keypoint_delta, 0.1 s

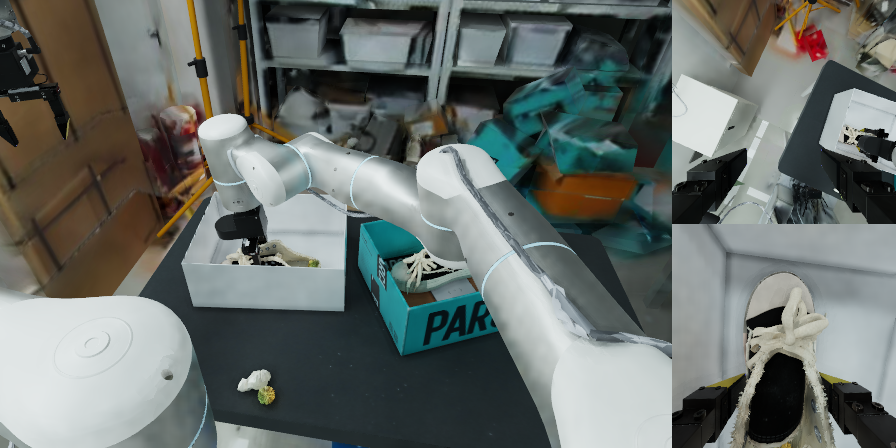R -180 763 802, 11 99 1, -5 0 100, 74. L -579 405 775, 3 100 1, 96 -3 28, 84. Camera 830, 0 63 78, 100 0 0

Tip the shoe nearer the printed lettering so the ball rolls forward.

R519485501477502539481502457 L500500500
